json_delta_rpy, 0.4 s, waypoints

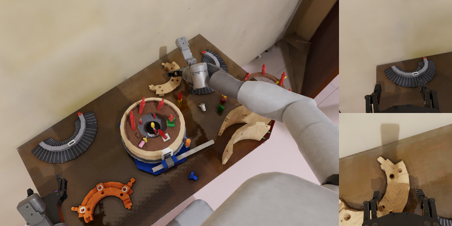R 629 -424 50, 68 -22 -71, -31 -95 0, 68. L 470 216 212, 96 -15 -25, -16 -99 -1, 72. Camera 130 48 901, 37 -31 -88, -65 -76 0

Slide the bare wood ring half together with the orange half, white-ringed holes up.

{"right": {"position": {"x": 27.8, "y": -11.0, "z": -28.0}, "rotation": {"roll": -0.5, "pitch": 0.1, "yaw": 0.5}, "grip": 0.95}, "left": {"position": {"x": -0.1, "y": -0.1, "z": 0.0}, "rotation": {"roll": 0.0, "pitch": -0.1, "yaw": 0.0}, "grip": 1.00}}
